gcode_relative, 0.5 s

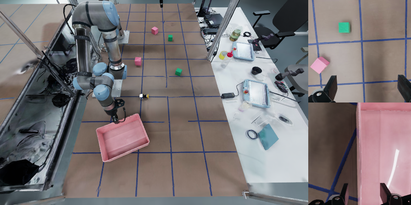R 162 -759 133, 5 -12 -99, 39 -91 13, 51. L 499 247 406, 11 -2 -99, -3 -100 1, 87. Camera 429 -1117 1012, 0 49 -87, 100 0 0

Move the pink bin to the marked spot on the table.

T1 G91 G1 X-0.1 Y-0.3 Z-17.5 A0.0 B0.0 C0.0 S50.2
